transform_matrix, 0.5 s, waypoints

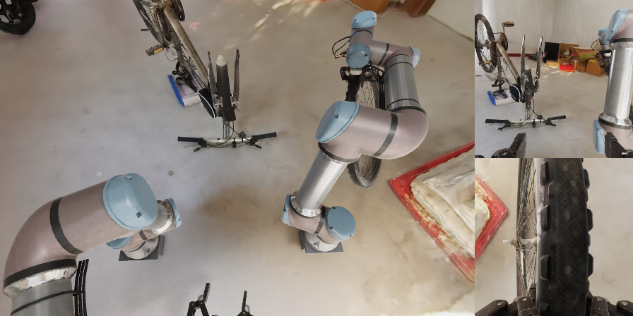R 611 -600 496, -1 -36 -93, 43 84 -33, 50. L -186 13 582, 93 -24 -30, -22 -97 10, 87. Camera -172 -5 1198, 50 -3 -87, -4 -100 1
right matrix: -0.901 0.433 -0.005 0.611 0.405 0.839 -0.364 -0.600 -0.153 -0.330 -0.931 0.496; gripper: 0.050
left matrix: 0.310 -0.217 0.926 -0.186 0.025 -0.971 -0.236 0.013 0.950 0.096 -0.295 0.582; gripper: 0.087

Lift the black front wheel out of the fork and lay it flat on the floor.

right matrix: -0.923 0.349 -0.161 0.688 0.369 0.690 -0.623 -0.472 -0.106 -0.634 -0.766 0.345; gripper: 0.010
left matrix: 0.310 -0.217 0.926 -0.185 0.025 -0.971 -0.236 0.012 0.950 0.096 -0.296 0.582; gripper: 0.088
